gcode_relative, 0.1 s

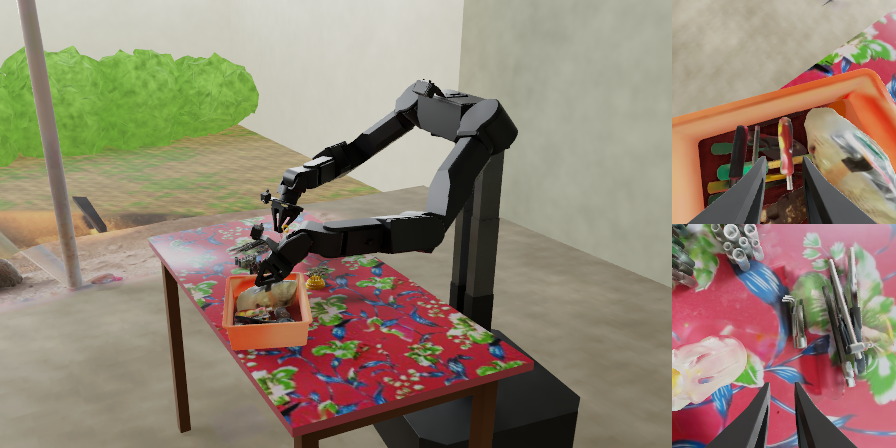R 494 -204 69, 38 13 -91, 34 -94 1, 18. L 669 270 124, 60 -35 -73, -50 -87 0, 28. Camera 993 1686 795, -32 -88 -34, -94 34 0

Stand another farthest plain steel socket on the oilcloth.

T1 G91 G1 X25.9 Y9.7 Z2.1 A0.1 B-0.2 C0.1 S18.3
T2 G91 G1 X0.0 Y0.0 Z0.0 A0.0 B0.0 C0.0 S28.4
